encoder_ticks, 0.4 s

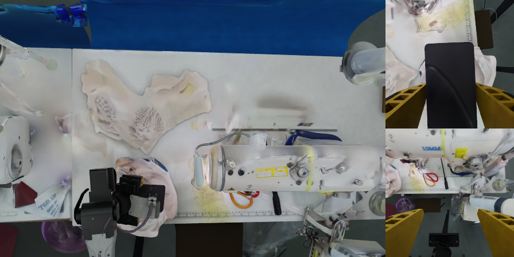R joints -14 76 97 -83 -6 -12, 274 -278 304, 48 0 -88, 0 -100 0, 94. L joints 5 135 130 -91 26 101, 439 196 113, -6 -44 -89, -100 8 2, 76. Camera 677 148 1107, -4 -11 -99, 1 -99 11
1891,2915,3153,1105,1978,1914,94,2108,3590,3525,1016,2346,3196,76

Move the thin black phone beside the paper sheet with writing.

1891,2915,3153,1105,1978,1914,94,2112,3583,3516,1020,2360,3209,60
